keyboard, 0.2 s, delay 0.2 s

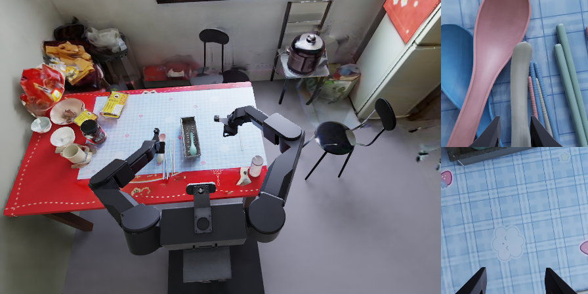R 13 1105 735, -42 91 4, 9 0 100, 43. L -370 1233 707, 4 90 43, 100 -1 -7, 22. Camera 1259, -1 87 50, 100 1 0

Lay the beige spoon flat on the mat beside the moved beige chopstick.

L> d2 f3
